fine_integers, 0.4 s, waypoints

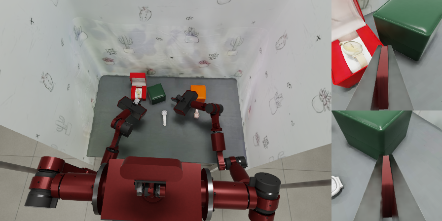R 568 -65 76, 43 70 -57, 86 -52 1, 0. L 540 143 96, 75 -34 -57, -48 -87 -12, 0. Camera -16 -35 1300, 38 1 -92, 5 -100 1
56796,-6523,7596,-21268,-12078,-11147,0,54022,14253,9619,25648,-7513,13929,0

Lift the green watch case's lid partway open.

56817,-6522,7626,-21269,-12076,-11148,0,50909,11173,7344,25171,-6649,13123,0
